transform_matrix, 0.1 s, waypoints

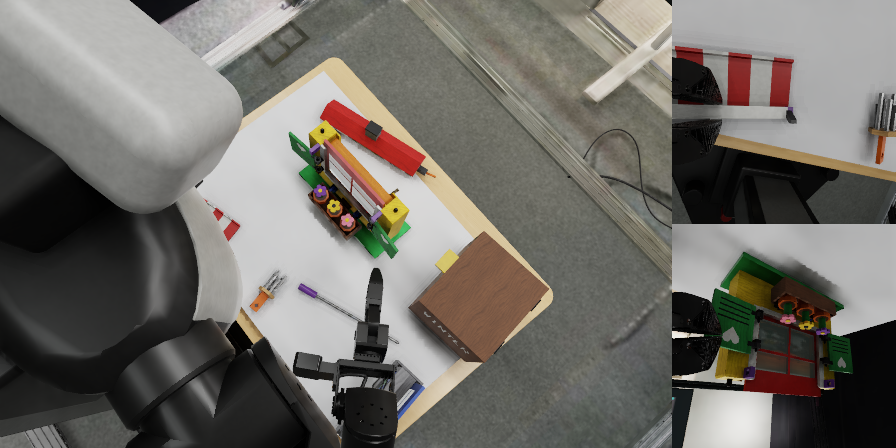R 270 -166 172, 67 66 -34, 24 24 94, 0. L 43 192 20, -9 -47 -88, -94 -26 23, 14. Camera 117 -236 1142, 15 19 -97, 78 -62 0
right matrix: -0.705 0.240 0.667 0.270 0.709 0.240 0.663 -0.166 -0.001 0.941 -0.339 0.172; gripper: 0.000
left matrix: 0.335 -0.938 -0.085 0.043 -0.844 -0.259 -0.469 0.192 0.418 0.229 -0.879 0.020; gripper: 0.014

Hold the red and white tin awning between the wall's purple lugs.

right matrix: -0.720 0.181 0.670 0.264 0.688 0.306 0.658 -0.159 -0.086 0.935 -0.345 0.175
left matrix: 0.325 -0.942 -0.086 0.041 -0.848 -0.250 -0.467 0.193 0.419 0.225 -0.880 0.043; gripper: 0.000
